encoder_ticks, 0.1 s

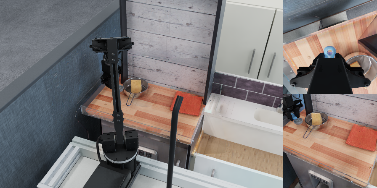R joints 31 26 5 4 56 -42, 316 198 54, 1 2 -100, 95 -32 0, 21. Camera -516 -294 767, 72 32 -62, 40 -92 -1
2403,2341,2105,2090,2685,1566,21

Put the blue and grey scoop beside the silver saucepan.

2427,2401,2075,2082,2658,1591,0
